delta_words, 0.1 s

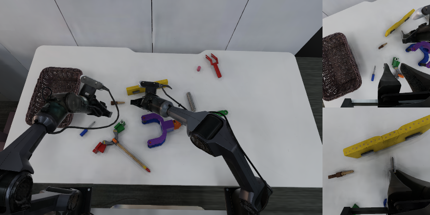R -32 881 415, -5 92 40, 100 8 -4, 11. L -219 732 333, 18 91 38, 91 0 -41, 37. Camera 903, 2 91 41, 100 -3 0

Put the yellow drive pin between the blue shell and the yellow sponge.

R right 3 down 3 near 1 tipaway 0 close 11 L right 0 tipaway 0 close 1
